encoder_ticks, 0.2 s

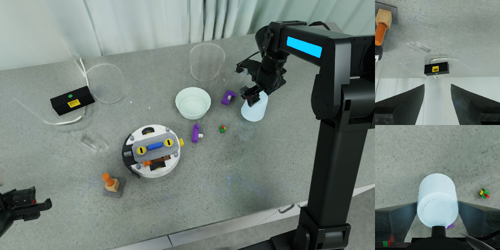R joints -10 126 97 -60 0 -30, 415 -329 108, 0 -1 -100, -34 94 -1, 63. L joints 25 46 28 -29 22 21, 249 302 213, 71 -6 -71, 9 100 0, 36. Camera 28 15 713, 50 -15 -85, -26 -96 1
1929,3477,3155,1371,2051,1711,63,2334,2575,2368,1722,2300,2293,36

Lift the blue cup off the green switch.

1916,3504,3145,1412,2043,1706,22,2334,2575,2368,1721,2300,2293,36
